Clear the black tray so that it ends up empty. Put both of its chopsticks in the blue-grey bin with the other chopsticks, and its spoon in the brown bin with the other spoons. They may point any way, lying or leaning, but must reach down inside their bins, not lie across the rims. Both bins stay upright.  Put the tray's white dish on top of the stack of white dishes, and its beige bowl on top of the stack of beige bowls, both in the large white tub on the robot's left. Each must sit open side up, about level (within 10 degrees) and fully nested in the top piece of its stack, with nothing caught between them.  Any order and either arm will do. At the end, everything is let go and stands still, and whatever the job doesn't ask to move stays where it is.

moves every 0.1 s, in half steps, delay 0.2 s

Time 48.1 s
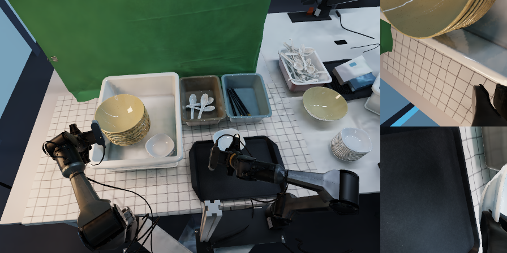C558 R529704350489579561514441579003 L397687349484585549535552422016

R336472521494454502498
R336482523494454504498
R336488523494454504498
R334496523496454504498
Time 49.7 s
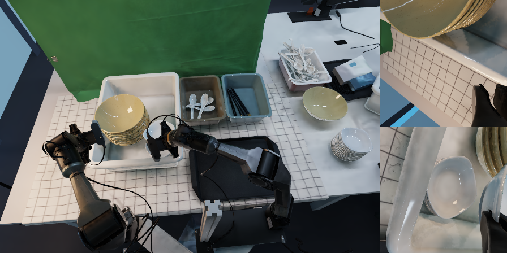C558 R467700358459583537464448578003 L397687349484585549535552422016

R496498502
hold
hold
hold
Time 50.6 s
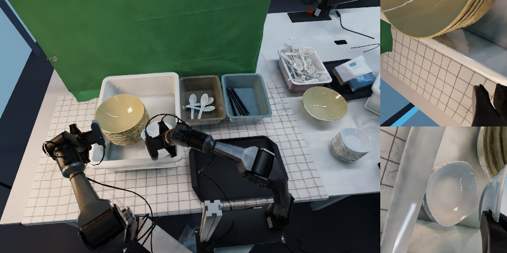C558 R464704360459585533464452580003 L397687349484585549535552422016

R500538498483500491498
R500536498485500493498
R502534496487500493498
R502530496489500493498
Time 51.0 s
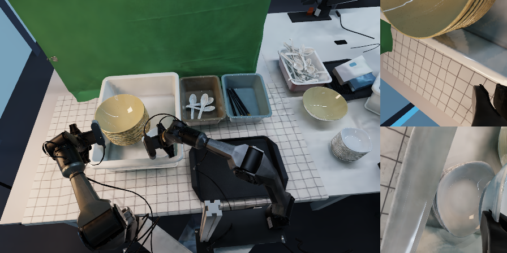C558 R462712361463590524463462585003 L397687349484585549535552422016

R504524496491500493498
R504520496491500493498
R504520496491500493498
R504520496491500493498
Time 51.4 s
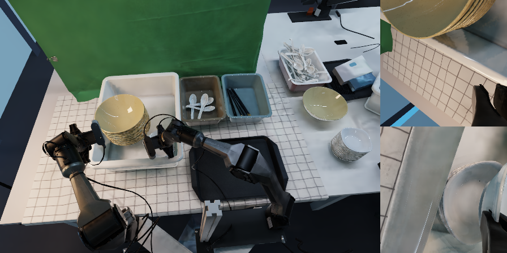C558 R462717361466592519462468587003 L397687349484585549535552422016

R504518494492498495498
R506512495494498496498
R506506495
R506504495
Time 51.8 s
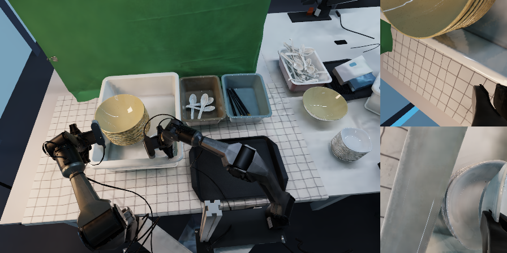C558 R462720361467593516462471588003 L397687349484585549535552422016

R506502495
R506502496
R504502496
hold
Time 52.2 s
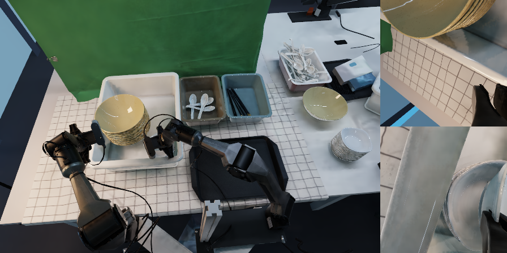C558 R462720361467593515461472588003 L397687349484585549535552422016

hold
hold
hold
R500500500500500500538
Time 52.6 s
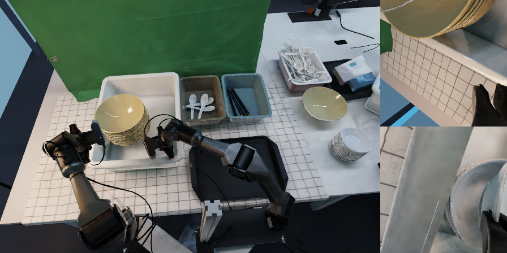C558 R462720361468594515461473588003 L397687349484585549535552422016

R500500500500500500538
R500500500500500500527
R500500500500500500508
hold
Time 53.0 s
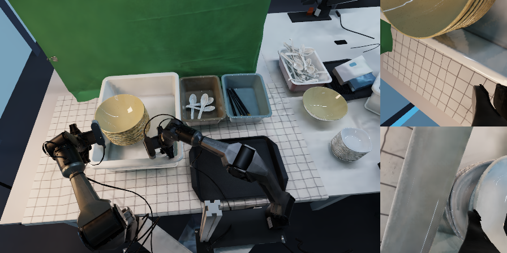C558 R462720361468594515461473588035 L397687349484585549535552422016

hold
hold
R500472500502500504500
R500444500505500508500
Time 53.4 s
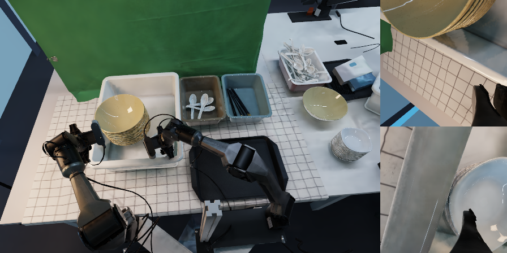C558 R462720361468594515461473588039 L397687349484585549535552422016

R522406498507500513500
R545378496507500515500
R591404489504500506500
R628446484498502498500
R650482482495500490500
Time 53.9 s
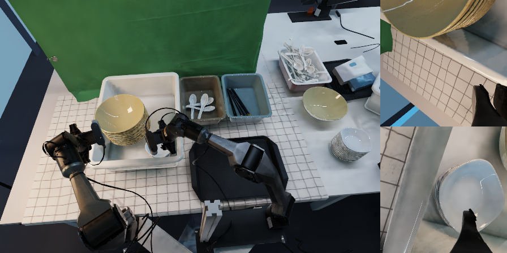C558 R466705361462591518463467587039 L397687349484585549535552422016

R652494482495500490500
R626494486497500492500
R599494488496500494500
R557496491
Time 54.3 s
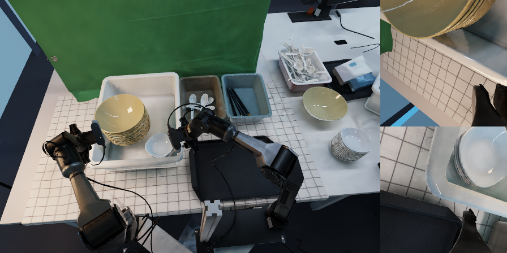C558 R490700358466593516462471588039 L397687349484585549535552422016

R529502492
R511504493
R506506495
R506506495
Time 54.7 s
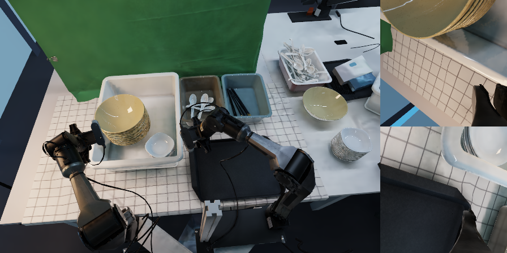C558 R499698357467593515462472588039 L397687349484585549535552422016

R506504495
R504504496
R502502498
hold
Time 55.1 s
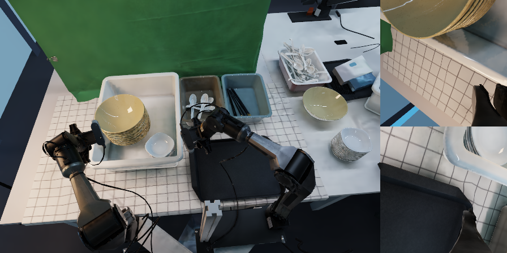C558 R499699357468593515461473588039 L397687349484585549535552422016

hold
hold
hold
hold
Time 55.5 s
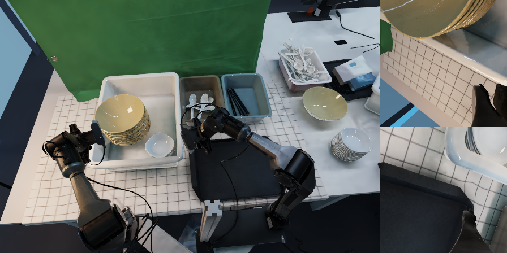C558 R499699357468594514461473588039 L397687349484585549535552422016

hold
hold
hold
hold
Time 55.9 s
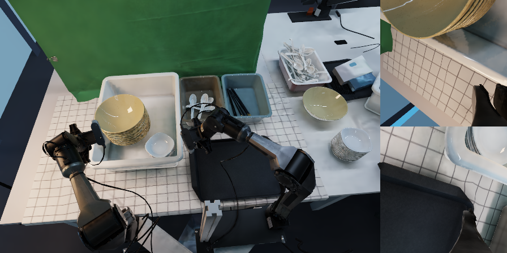C558 R499699357468594514461473588039 L397687349484585549535552422016

hold
hold
hold
hold
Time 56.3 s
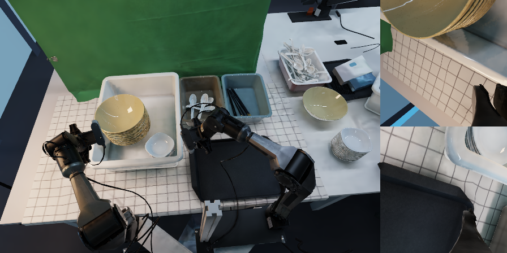C558 R499699357468594514461473588039 L397687349484585549535552422016

done
